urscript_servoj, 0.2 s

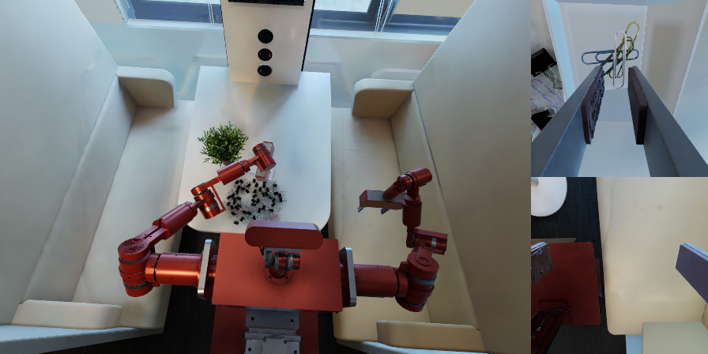R joints 141 -57 -100 -101 50 140 25, 331 -419 90, 4 0 -100, -2 -100 0, 94. L joints -140 -112 148 -51 -25 81 -139, 531 31 32, 23 -15 -96, 96 -16 25, 18. Camera -105 40 1201, 46 0 -89, 5 -100 2
servoj([2.4577, -0.9980, -1.7505, -1.7713, 0.8657, 2.4462, 0.4322]) # right
rq_move(0) # right
servoj([-2.4470, -1.9569, 2.5912, -0.8816, -0.4387, 1.4170, -2.4174]) # left
rq_move(207) # left

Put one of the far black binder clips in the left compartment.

servoj([-2.4996, -1.9541, 2.5624, -0.9260, -0.4820, 1.5216, -2.4248]) # left
rq_move(188) # left
